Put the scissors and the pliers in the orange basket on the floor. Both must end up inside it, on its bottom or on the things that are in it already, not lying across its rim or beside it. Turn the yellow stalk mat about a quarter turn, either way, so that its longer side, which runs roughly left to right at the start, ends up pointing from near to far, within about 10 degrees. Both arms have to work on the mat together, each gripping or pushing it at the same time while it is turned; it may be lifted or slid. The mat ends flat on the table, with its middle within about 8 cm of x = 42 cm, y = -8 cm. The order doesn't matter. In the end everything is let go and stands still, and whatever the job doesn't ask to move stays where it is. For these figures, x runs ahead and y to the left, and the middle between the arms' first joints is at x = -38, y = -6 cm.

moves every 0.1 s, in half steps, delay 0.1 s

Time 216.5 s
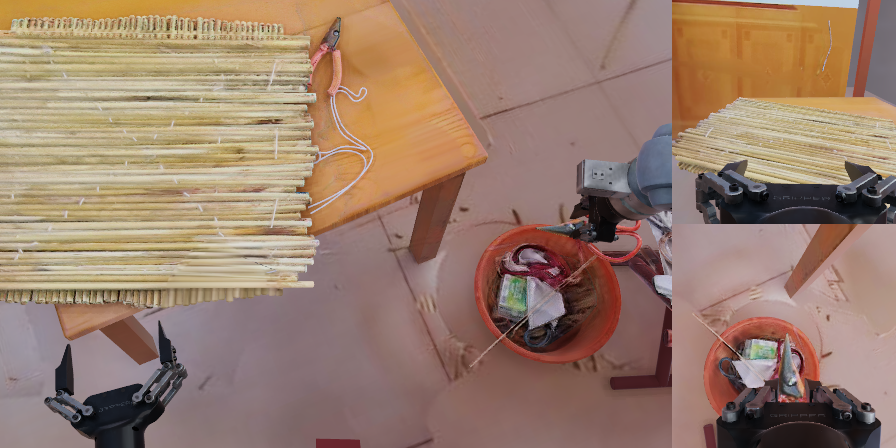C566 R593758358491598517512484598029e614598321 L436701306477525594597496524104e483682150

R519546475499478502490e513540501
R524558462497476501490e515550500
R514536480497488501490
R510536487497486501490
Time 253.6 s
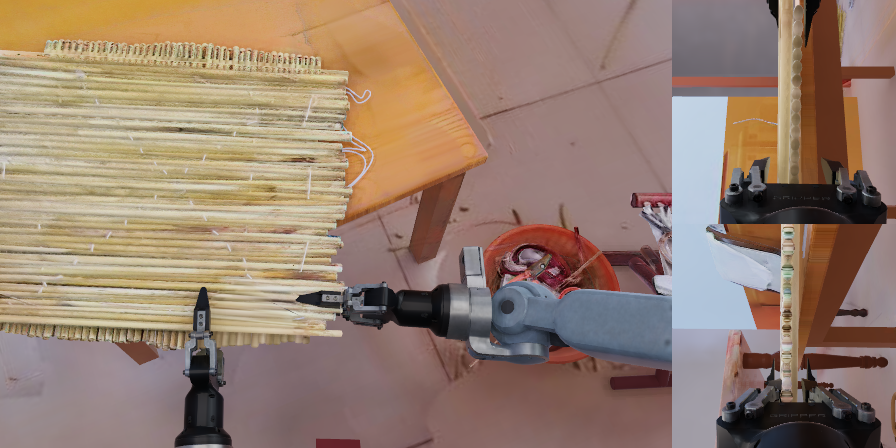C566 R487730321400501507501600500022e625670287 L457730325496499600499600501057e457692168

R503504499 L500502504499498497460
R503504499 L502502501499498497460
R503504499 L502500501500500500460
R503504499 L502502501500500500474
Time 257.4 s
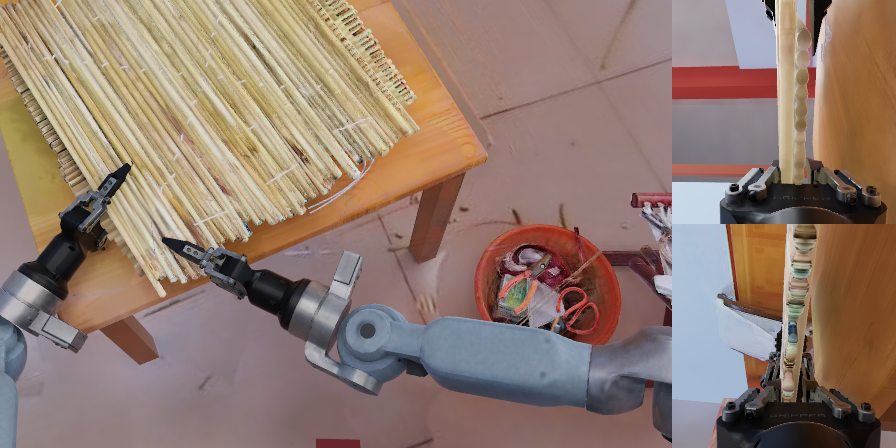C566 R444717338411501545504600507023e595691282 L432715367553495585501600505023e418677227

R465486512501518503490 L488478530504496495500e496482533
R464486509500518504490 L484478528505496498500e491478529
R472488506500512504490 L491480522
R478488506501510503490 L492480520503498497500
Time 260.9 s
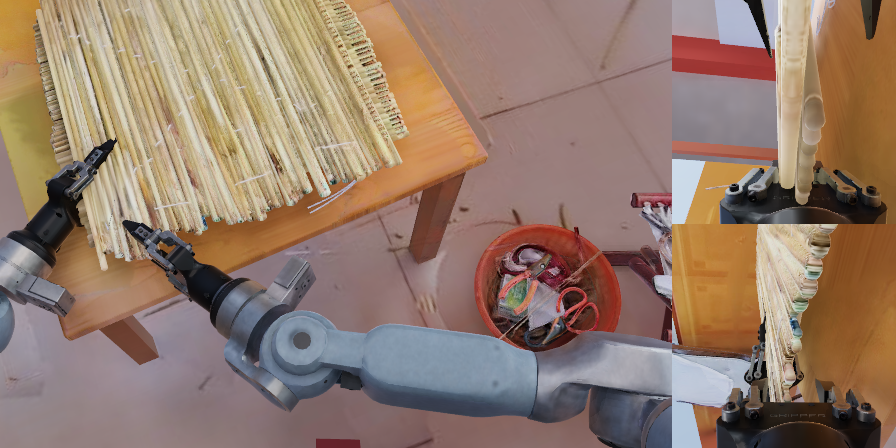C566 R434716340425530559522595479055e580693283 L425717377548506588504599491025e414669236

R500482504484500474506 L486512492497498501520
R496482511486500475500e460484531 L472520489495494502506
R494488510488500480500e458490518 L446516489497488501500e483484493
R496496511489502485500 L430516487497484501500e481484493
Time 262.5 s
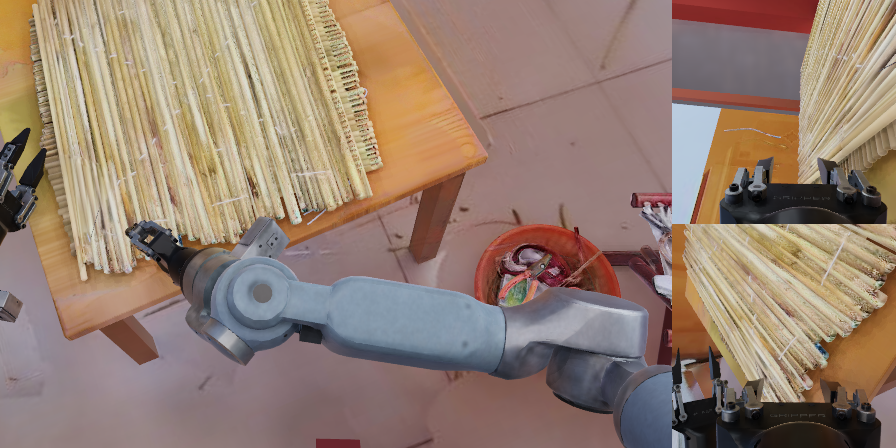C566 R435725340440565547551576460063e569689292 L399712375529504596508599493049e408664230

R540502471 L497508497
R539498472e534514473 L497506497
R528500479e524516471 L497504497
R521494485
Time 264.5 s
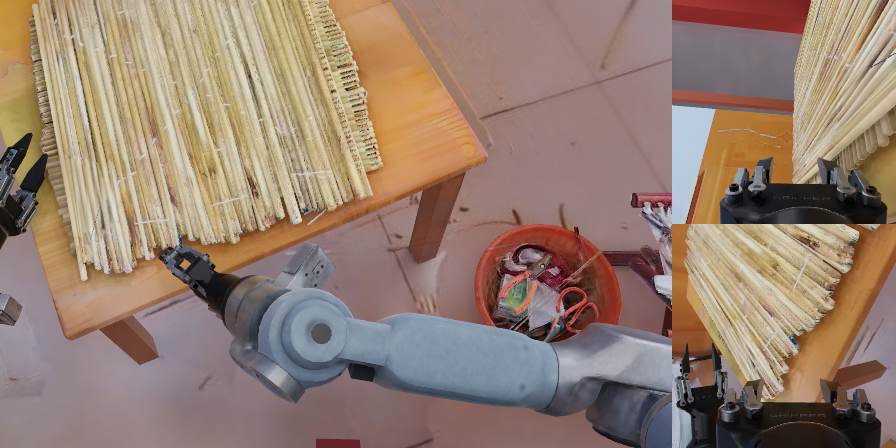C566 R448719329440565547551576460063e580693283 L399714374529507595506599491049e406661231

hold
hold
hold
hold
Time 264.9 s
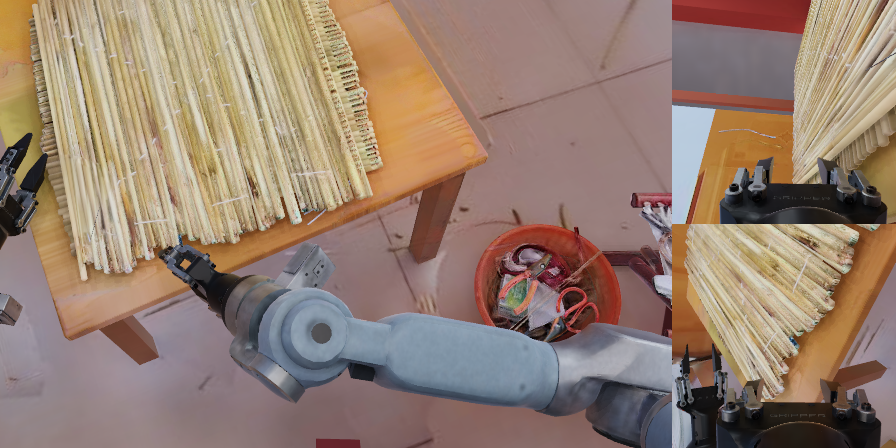C566 R448719329440565547551576460063e580693283 L399714374529507595506599491049e406661231

hold
hold
hold
hold
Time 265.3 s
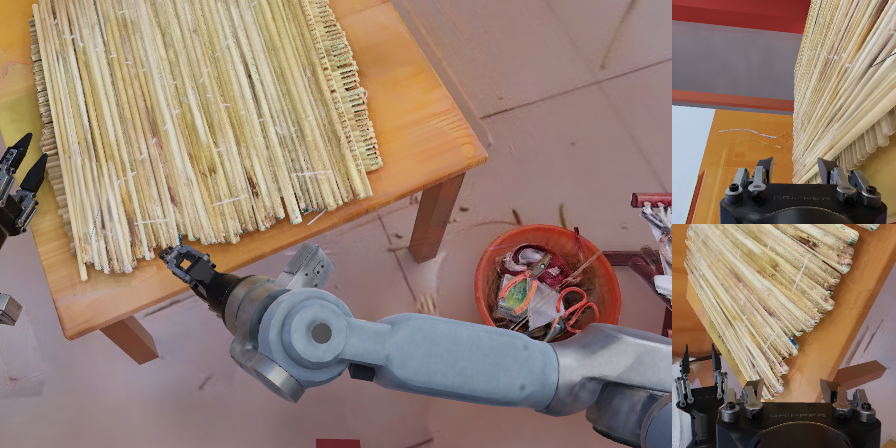C566 R448719329440565547551576460063e580693283 L399714374529507595506599491049e406661231

hold
hold
hold
hold
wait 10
done
